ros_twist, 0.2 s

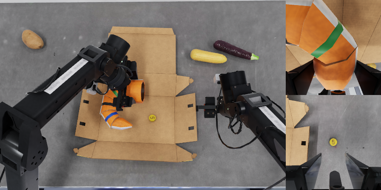R 338 -239 77, 41 1 -91, 2 -100 0, 46. L 382 25 98, 9 -42 -90, 99 -8 13, 70. Camera -15 -15 848, 46 2 -89, 2 -100 -1

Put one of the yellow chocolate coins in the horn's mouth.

right_twist: {linear: {x: 0.000, y: 0.000, z: 0.000}, angular: {x: 0.00, y: 0.00, z: 0.00}}
right_gripper: {position: 0.046}
left_twist: {linear: {x: -0.014, y: -0.009, z: -0.025}, angular: {x: -0.01, y: 0.15, z: 0.17}}
left_gripper: {position: 0.028}
